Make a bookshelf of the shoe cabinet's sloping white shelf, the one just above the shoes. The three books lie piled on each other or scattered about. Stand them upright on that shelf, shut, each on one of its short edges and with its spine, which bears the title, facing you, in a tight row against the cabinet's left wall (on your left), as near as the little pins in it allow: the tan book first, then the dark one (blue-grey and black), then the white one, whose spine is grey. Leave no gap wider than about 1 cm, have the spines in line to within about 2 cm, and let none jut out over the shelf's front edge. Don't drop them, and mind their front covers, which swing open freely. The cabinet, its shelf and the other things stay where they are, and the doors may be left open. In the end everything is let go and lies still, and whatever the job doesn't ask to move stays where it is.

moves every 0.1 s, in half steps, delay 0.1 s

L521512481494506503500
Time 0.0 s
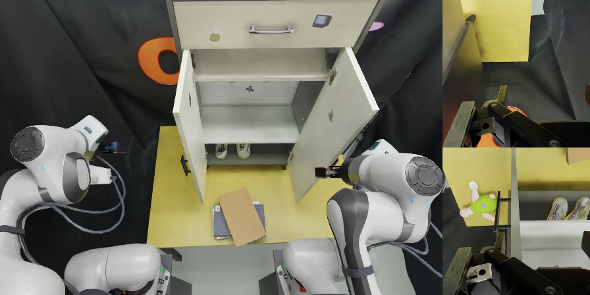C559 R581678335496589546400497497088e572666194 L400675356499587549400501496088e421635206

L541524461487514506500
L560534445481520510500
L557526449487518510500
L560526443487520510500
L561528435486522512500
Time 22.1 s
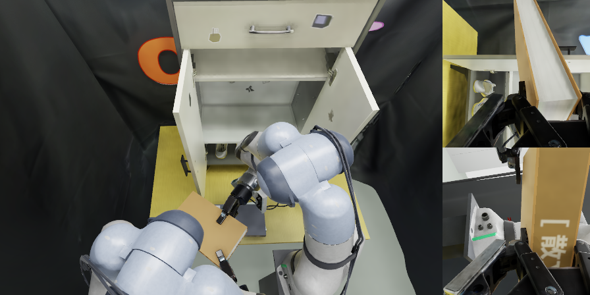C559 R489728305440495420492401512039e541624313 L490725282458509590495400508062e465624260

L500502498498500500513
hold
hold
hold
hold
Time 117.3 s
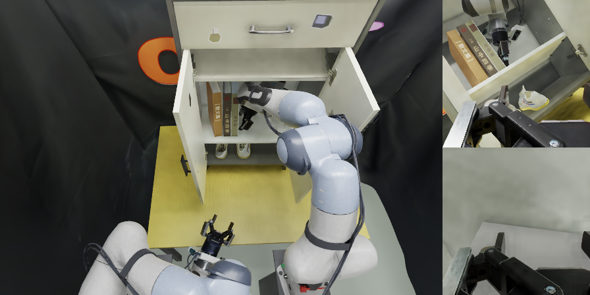C559 R512753440458591503500503400088e557638335 L496771326544470585581553476086e494679243

R414510513
R414510511
R414510509
R418510507
R423510506
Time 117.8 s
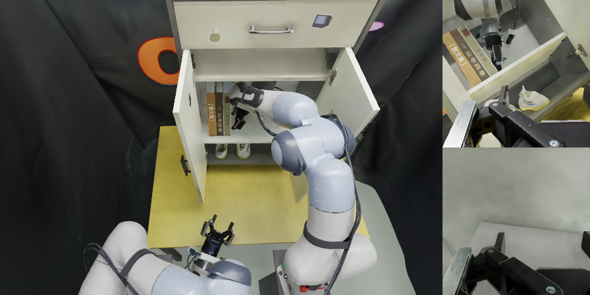C559 R504753441458591503500503400088e555640336 L496771326544470585581553476086e494679243

R427512507
R433512505
R435510506
R433510503
R433510503
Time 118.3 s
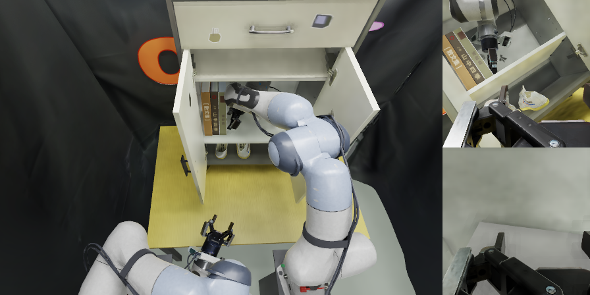C559 R499753442459591503500503400088e553642336 L496771326544470585581553476086e494679243

R431510501
R435510502
R439510500
R445510501
R449510501
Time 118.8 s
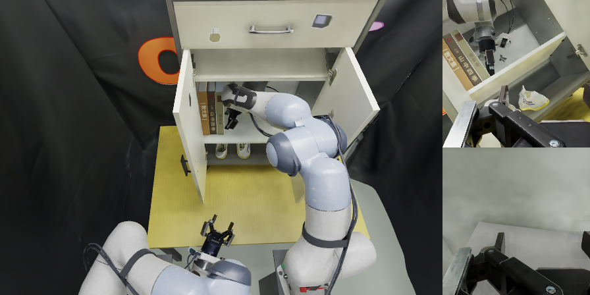C559 R496753442459591503500503400088e552642337 L496771326544470585581553476086e494679243

R452510500
R454510500
R454510500
R454510500
R454510500
R484506500
R512504500
R514504500
R543500496
R568496491
R560494488
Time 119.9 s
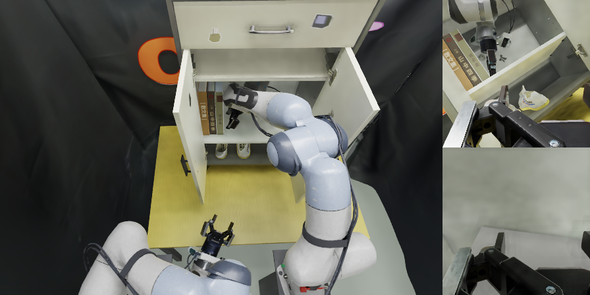C559 R499754443459591503499503400088e553642337 L496771326544470585581553476086e494679243

R553482463503498504500
R540468439508498503500
R522460412510498501500
R511454397514500500500
R504454392516500500500
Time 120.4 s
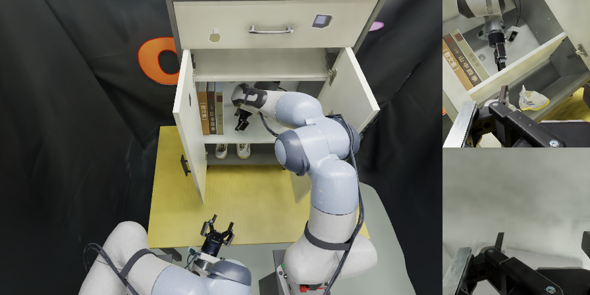C559 R509751437460592505500505400088e557635331 L496771326544470585581553476086e494679243

R505456386516500498500
R507458384516500498500
R509460388516500498500
R511460388516500498500
R510460390517502496500
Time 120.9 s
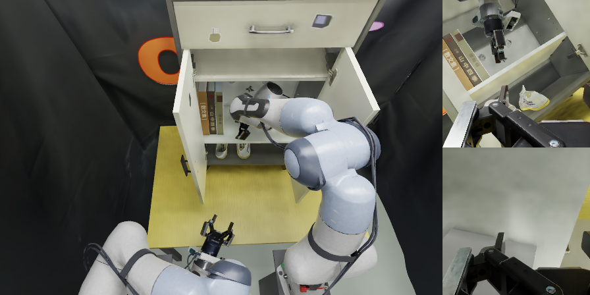C559 R509745420463592511500512401088e558622317 L496771326544470585581553476086e494679243

R511462397517502496500
R509468418514502498500
R509472429512500498500
R510476441512500500500
R509478449512500500500
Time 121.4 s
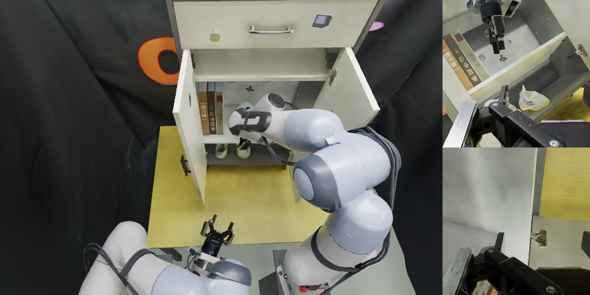C559 R510741407465592516500517401088e559615305 L496771326544470585581553476086e494679243

R506480454512502500500
R505482458510502499500
R505482462510500499500
R504482466510502501500
R504482470510502501500
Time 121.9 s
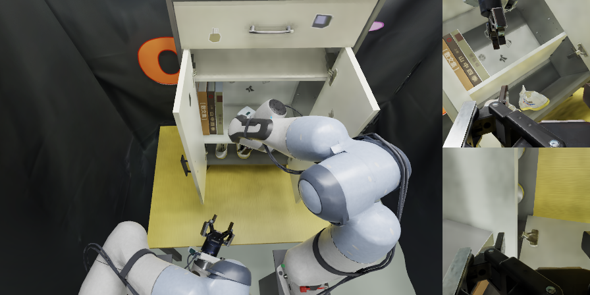C559 R511739401467592519501520402088e560613299 L496771326544470585581553476086e494679243

R504484470510502501500
R504484472508500499500
R503486478508500501500
R504488484508500501500
R504488488508502501500
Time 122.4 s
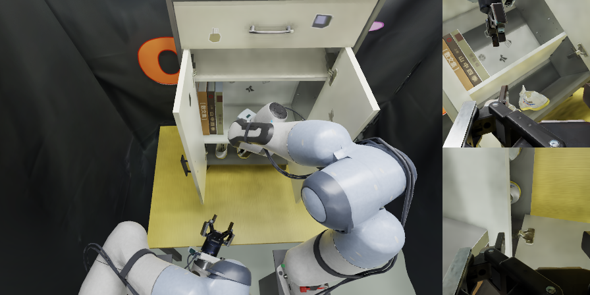C559 R511738398467592520501521402088e560611295 L496771326544470585581553476086e494679243

R503490490508502501500
R501490492506500501500
R501490492506500501500
R501490492
R503492492
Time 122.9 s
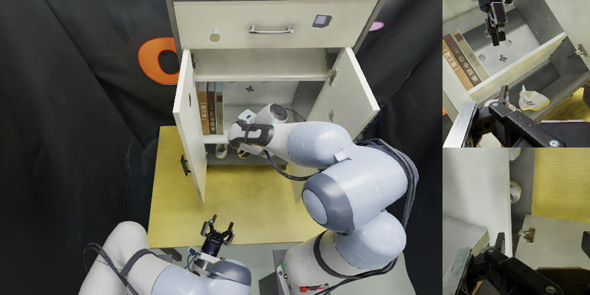C559 R511737397467592522500523403088e560611294 L496771326544470585581553476086e494679243

R503496494
hold
hold
R499502504
R499502504
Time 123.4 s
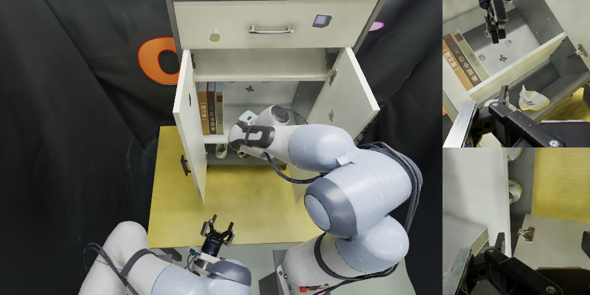C559 R512736396467591523500524403088e561610292 L496771326544470585581553476086e494679243

R499502504
R499502504
R499502504
R499502504
R499502504
R497502504
R497502504
R497502504
R497502504
R497502504
R497502504
R497502504
R499504504
R499504504
R500504502
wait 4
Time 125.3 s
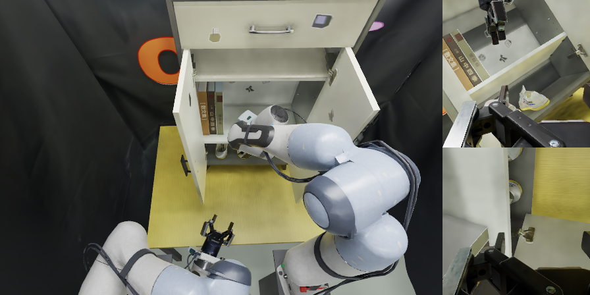C559 R511737396467592523500524403088e560611293 L496771326544470585581553476086e494679243

hold
hold
hold
hold
hold
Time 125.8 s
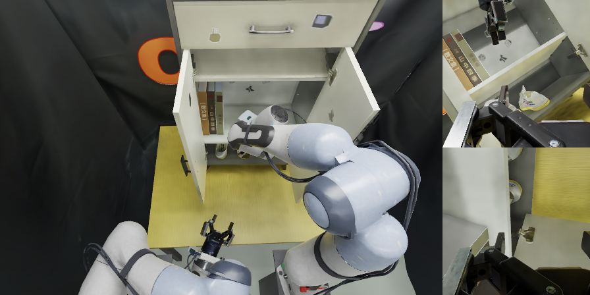C559 R511737396467592523500524403088e560611293 L496771326544470585581553476086e494679243

done
